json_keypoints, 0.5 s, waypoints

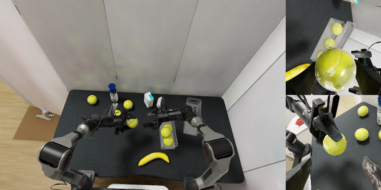R 303 -27 220, -2 91 -42, 88 -19 -44, 88. L 300 57 186, 28 -80 -53, 53 -33 78, 64. Camera -91 0 1060, 55 0 -83, 4 -100 2
{"right": {"points": [305.0, -135.5, 270.7, 255.3, -16.6, 243.7, 350.3, -37.0, 196.0]}, "left": {"points": [266.2, 153.1, 250.0, 322.3, 43.2, 218.9, 277.8, 71.3, 153.2]}}

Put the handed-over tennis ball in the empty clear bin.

{"right": {"points": [304.9, -126.9, 267.3, 254.0, -7.4, 245.1, 349.2, -25.4, 196.0]}, "left": {"points": [261.8, 144.0, 255.4, 313.2, 34.8, 223.5, 279.3, 56.8, 167.9]}}
